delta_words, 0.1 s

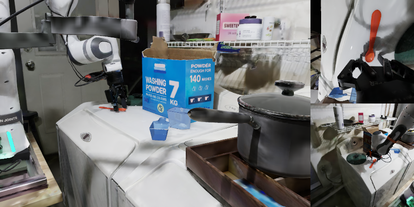R -160 293 1100, 17 98 -9, 48 0 88, 57. Camera 307, 0 24 97, 100 0 0

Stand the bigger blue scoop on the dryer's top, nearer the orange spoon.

R right 8 up 41 near 12 tipleft 1 close 1
